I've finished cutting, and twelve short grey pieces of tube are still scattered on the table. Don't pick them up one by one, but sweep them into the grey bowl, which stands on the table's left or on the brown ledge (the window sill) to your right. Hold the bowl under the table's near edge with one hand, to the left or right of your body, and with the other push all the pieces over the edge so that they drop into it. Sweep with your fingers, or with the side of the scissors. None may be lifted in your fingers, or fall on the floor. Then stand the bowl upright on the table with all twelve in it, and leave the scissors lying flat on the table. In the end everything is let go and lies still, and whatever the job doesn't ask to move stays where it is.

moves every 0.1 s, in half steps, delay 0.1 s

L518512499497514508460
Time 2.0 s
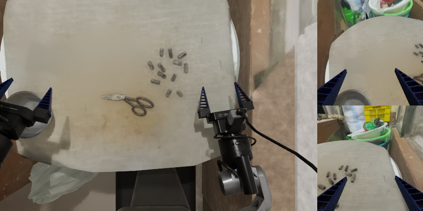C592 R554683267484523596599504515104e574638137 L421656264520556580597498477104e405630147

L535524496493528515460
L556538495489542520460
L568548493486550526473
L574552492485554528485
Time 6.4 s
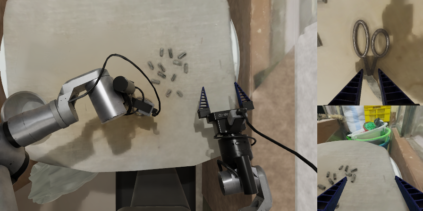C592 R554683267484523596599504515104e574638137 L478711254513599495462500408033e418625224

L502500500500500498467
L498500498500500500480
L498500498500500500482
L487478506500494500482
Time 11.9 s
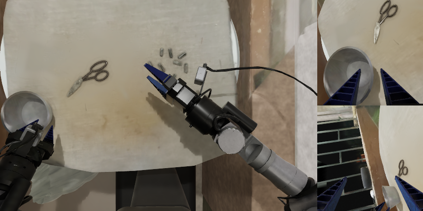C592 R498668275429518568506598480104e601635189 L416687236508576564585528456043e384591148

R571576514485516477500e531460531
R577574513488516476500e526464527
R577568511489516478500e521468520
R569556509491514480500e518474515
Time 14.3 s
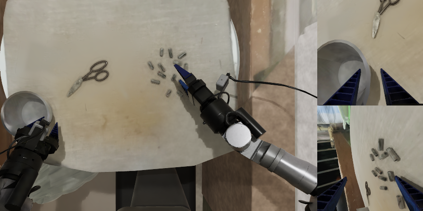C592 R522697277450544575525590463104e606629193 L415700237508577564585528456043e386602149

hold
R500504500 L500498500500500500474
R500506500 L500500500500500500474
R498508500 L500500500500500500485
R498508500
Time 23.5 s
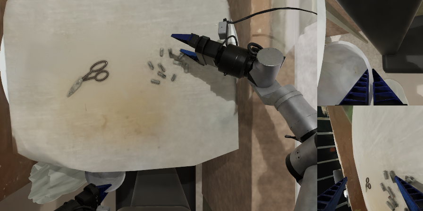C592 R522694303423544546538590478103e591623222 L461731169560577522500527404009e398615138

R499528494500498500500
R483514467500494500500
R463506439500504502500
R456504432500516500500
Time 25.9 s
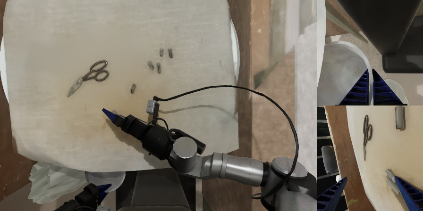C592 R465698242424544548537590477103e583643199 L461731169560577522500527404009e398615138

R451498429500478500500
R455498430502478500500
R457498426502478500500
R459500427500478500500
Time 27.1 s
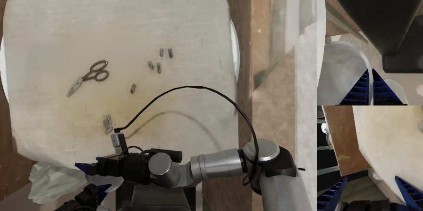C592 R445698200410544505544590497103e569641212 L461731169560577522500527404009e398615138

R489502442502470500500
R489500442500470500500
R495502467500482498500
R497502491502494498500
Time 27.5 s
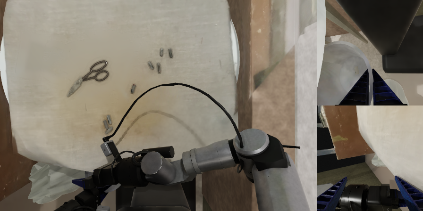C592 R443698189411543487543590506103e563638219 L461731169560577522500527404009e398615138

hold
hold
hold
hold
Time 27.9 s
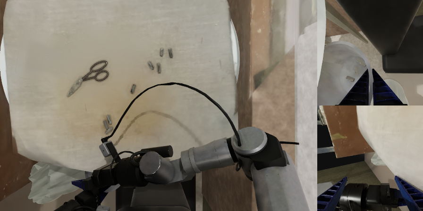C592 R443698188411544487543590507103e562637220 L461731169560577522500527404009e398615138

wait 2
R506478513500502500500
R510456526
R529464572500512502500
R545482609500520502500
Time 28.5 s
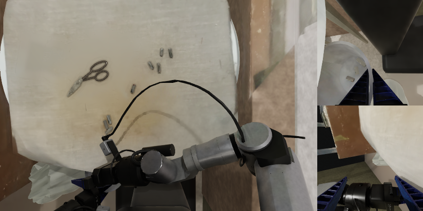C592 R444694193411544488544590506103e565633223 L461731169560577522500527404009e398615138

R557500633500524500500
R555496633500524500500
R562500640500526500500
R565498638500524500500
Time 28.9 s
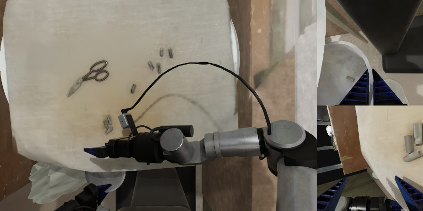C592 R455692218410544503544590499103e578629224 L461731169560577522500527404009e398615138

R567500637500524500500
R567500637502524500500
R569502635500526500500
R573502635500526500500
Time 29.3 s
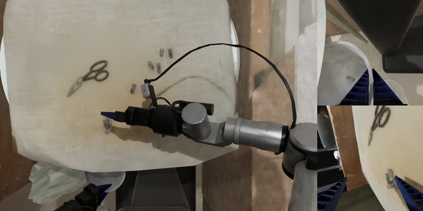C592 R468692246412544518543590492103e586625223 L461731169560577522500527404009e398615138

R575500636500524500500
R577502636500524500500
R577500634500524500500e505502495
R579498634500526500500e499506496
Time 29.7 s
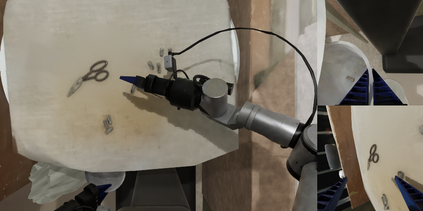C592 R483692273416544532541590484103e589623223 L461731169560577522500527404009e398615138

R584502631502526498500
R583502627500524498500
R578502620500522500500
R571502615502520500500
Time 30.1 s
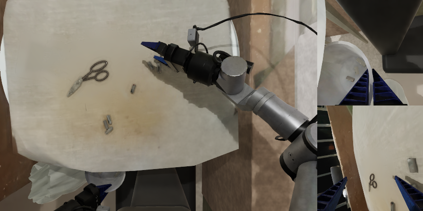C592 R499693298423544545538590478103e586624224 L461731169560577522500527404009e398615138

R552516579500514500500
R536522554500510500500
R507524509500500500500
R489522480500494500500
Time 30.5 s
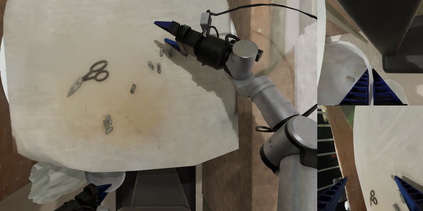C592 R507696312426544551536590475103e577626227 L461731169560577522500527404009e398615138

R467514452500492500500
R460508437500494500500
R453500428
R451500427
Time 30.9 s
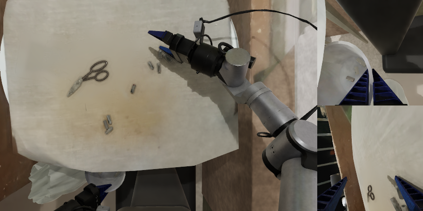C592 R501698304425544549537590477103e580627224 L461731169560577522500527404009e398615138

R451502427
R451502427
R453502428
R453500428500496500500
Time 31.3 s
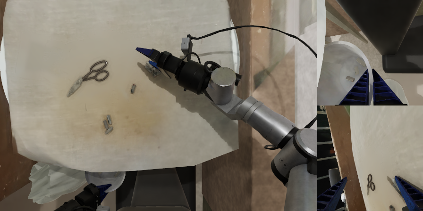C592 R492698290424544549537590477103e586630219 L461731169560577522500527404009e398615138

R455500428
R455500430
R455502430
R453500428
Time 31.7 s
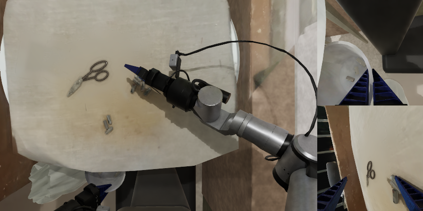C592 R483698277424544548538590478103e587632216 L461731169560577522500527404009e398615138

R453500428498496502500
R453500428498494502500
R457500428500494500500
R457500426500494500500
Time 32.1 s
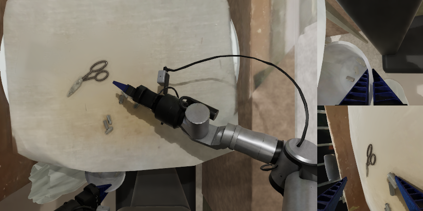C592 R473698264423544546538590478103e585635212 L461731169560577522500527404009e398615138

R457500426500494502500e487510494
R457500426500492502500e485510495
R457500426500490500500
R459500427498492500500
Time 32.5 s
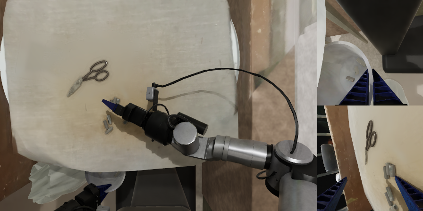C592 R465698249421543543539590480103e582638210 L461731169560577522500527404009e398615138

R462502425498492500500
R464500423500490500500
R466500424500490500500
R466500424498490500500
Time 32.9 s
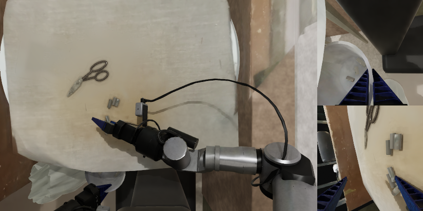C592 R457698235418544538540590482103e579641209 L461731169560577522500527404009e398615138

R468500424498490502500
R470500422500488502500
R474502425500488500500
R475498429500486500500
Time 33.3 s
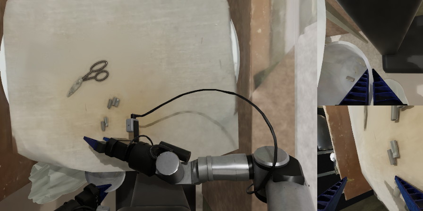C592 R451698220416544531541590485103e575643206 L461731169560577522500527404009e398615138

R478498434500480500500
R480500436500474500500
R481498440500470500500
R483500441500470500500
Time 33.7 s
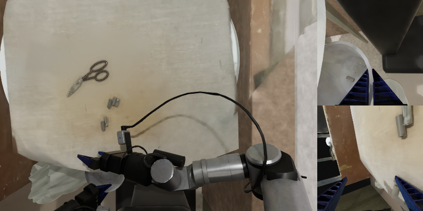C592 R447698206412544518543590491103e571643209 L461731169560577522500527404009e398615138

R485500443502470500500
R485502441500470500500
R489500443500470500500
R491500446502472500500
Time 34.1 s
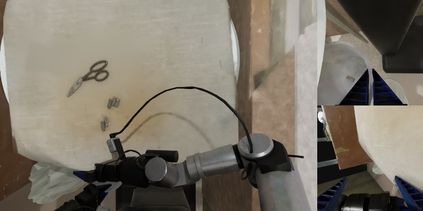C592 R443698194410544499544590500103e566639215 L461731169560577522500527404009e398615138

R497502469502484500500
R499502492
hold
hold
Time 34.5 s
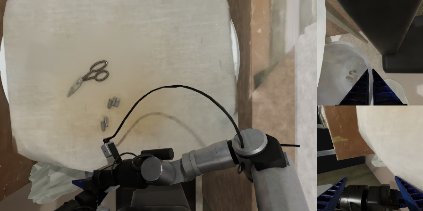C592 R443698189410543490543590505103e563638219 L461731169560577522500527404009e398615138

hold
hold
R502478512
R502456525500504500500
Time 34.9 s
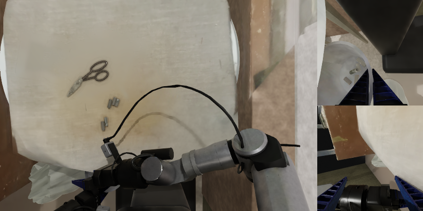C592 R443698189411544490543590505103e564637219 L461731169560577522500527404009e398615138

R509464570500512500500
R513484605500520500500
R520498639502526500500
R520498639500526500500
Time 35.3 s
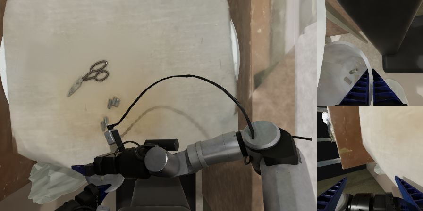C592 R445692205410544499544590501103e567632224 L461731169560577522500527404009e398615138

R525502644500526500500
R526500642500526500500
R531500647500528500500
R531500643500526500500
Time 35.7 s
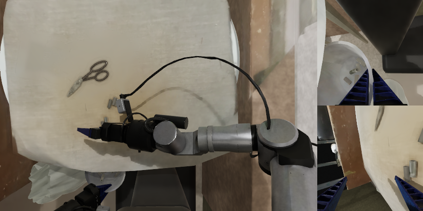C592 R449692234411544515543590493103e572630225 L461731169560577522500527404009e398615138

R534502641500526500500
R534500637500526500500
R529510608500520500500
R522520578500514500500
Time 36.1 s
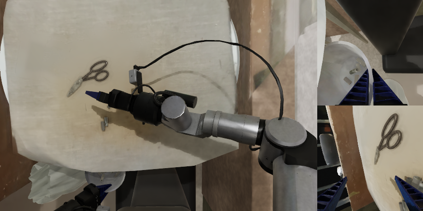C592 R456693261415543530541590486103e573629226 L461731169560577522500527404009e398615138

R504530525500504500500
R494532489500496500500
R477520452498488500500
R471508439498484500500
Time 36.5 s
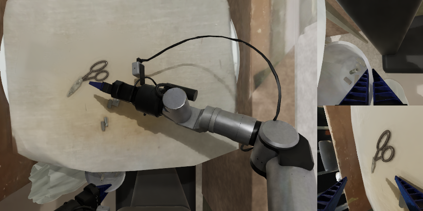C592 R456698264415543531541590485103e570632224 L461731169560577522500527404009e398615138

R467500428500480500500
R469500426500478500500
R474500425500480500500
R476498423500480500500
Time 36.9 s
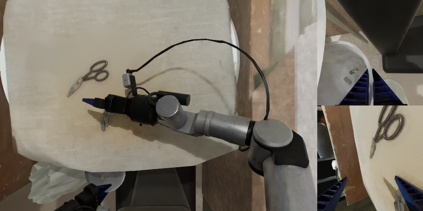C592 R450698251412544519543590491103e568632225 L461731169560577522500527404009e398615138

R480500422500482500500
R482498422500482500500
R485500420500484500500
R486500423500484500500
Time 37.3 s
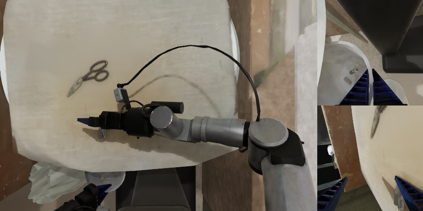C592 R447698236411544508544590496103e567631225 L461731169560577522500527404009e398615138

R489500419500486500500
R490500421500488500500
R493498420500490502500
R495500420500490500500
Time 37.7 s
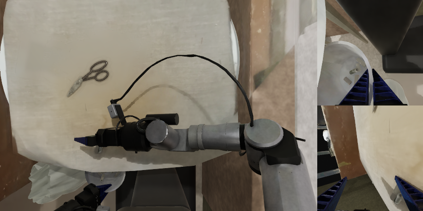C592 R445698221410544500544590500103e566632225 L461731169560577522500527404009e398615138

R496500424498492500500
R495498430500494500500
R498500435
R499500433498496502500
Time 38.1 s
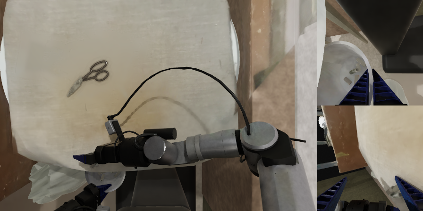C592 R444698207410544497544590503103e565634223 L461731169560577522500527404009e398615138

R498500435
R498500439e492510489
R498498439498492500500e488504496
R497498441500486500500
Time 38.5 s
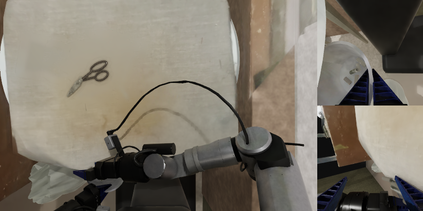C592 R444699195410544494544590503103e564637220 L461731169560577522500527404009e398615138

R497498469500494500500
R500498488
hold
hold
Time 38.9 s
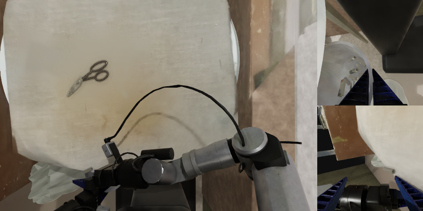C592 R443698189411544491544590505103e563637220 L461731169560577522500527404009e398615138

hold
hold
hold
R502488500 L484500499
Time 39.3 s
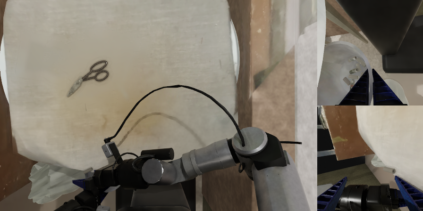C592 R443698189411544491544590505103e563637220 L461731169560577522500527404009e398615138

R502474500 L466500498
R500468502 L454502497
R497468506 L454502497
R469484527500498500500 L456502497
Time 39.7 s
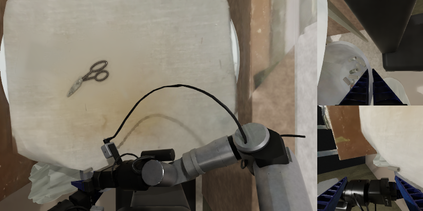C592 R443693190411544491544590505103e562634223 L455731169560576522500528404009e397613138

R442498545500496500500 L454502497
R449518542 L472502497
R471532528 L488502498
R488532498500498500500
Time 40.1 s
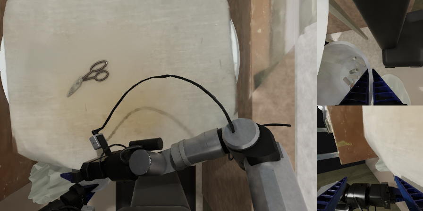C592 R435695196411544489544590506103e555632226 L449731169560577522500528404009e397612137

R493520483500494502500
R497508469498492502500
R499502467498492500500
R498500461500490500500
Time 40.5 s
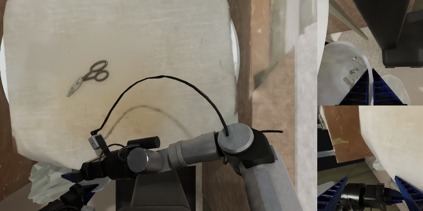C592 R434698193411544486543590507103e553634223 L449731169560577522500527404009e397612137

R498498461500490500500
R506476487500496500500
R516452513500504500500
R555462549500520500500
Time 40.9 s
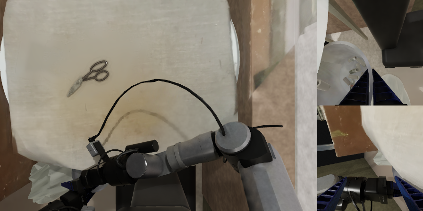C592 R435695189412544482543590509103e555633224 L449731169560577522500527404009e397612137

R588480569500532502500
R605494580498540502500
R603488578498540502500
R604490582498540500500
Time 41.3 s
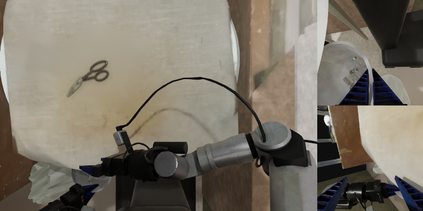C592 R453692204410544503544590500103e575632221 L449731169560577522500527404009e397612137

R604490584498542502500
R604490584498542502500e600496411
R606494582498542502500
R606492584500540502500
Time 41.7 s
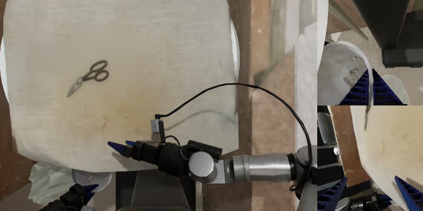C592 R475690222415544529542590487103e597631207 L449731169560577522500527404009e397612137

R608494584498540500500
R606492584498540500500
R604492584500540500500
R584496566500532500500
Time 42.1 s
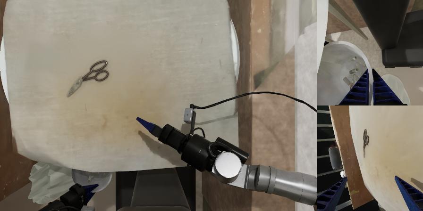C592 R496689239426544551536590475103e609627192 L449731169560577522500527404009e397612137

R567498551500526500500
R534498526500514502500
R511500506
hold
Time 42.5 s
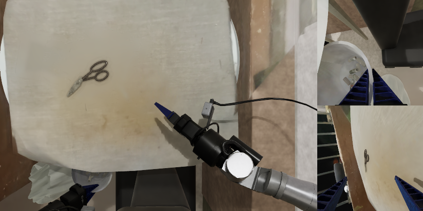C592 R507688248434544561532590471103e611625185 L449731169560577522500527404009e397612137

hold
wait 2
L508500475500498500492
L516500450
L523502431498496500492
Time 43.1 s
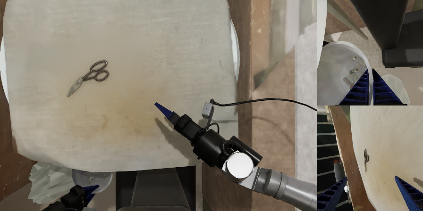C592 R507688247434544561532590470103e611625184 L450731166560577523501528404009e399612135

L523502431500494500492
L523484431500494500492
L519466434498492502492
L512428465500492500492
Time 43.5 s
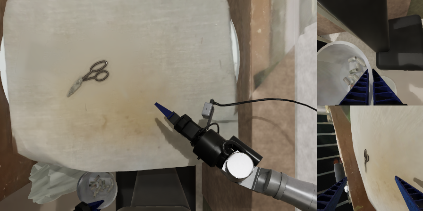C592 R507688247434544561532590470103e611625184 L454729152559577524504528404009e407607125

L509396493500492498492
L501384504500494500492
L505384505500494500492
L508390524500490500492
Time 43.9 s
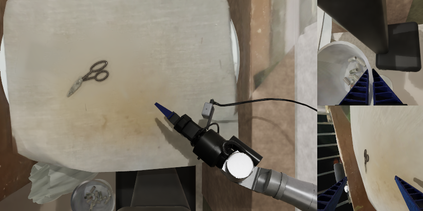C592 R507688247434544561532590470103e611625184 L456710149558577527509527404009e407589120

L509396544500486500492
L514436585502482498492
L520472615502478498492
L523488633504478499492
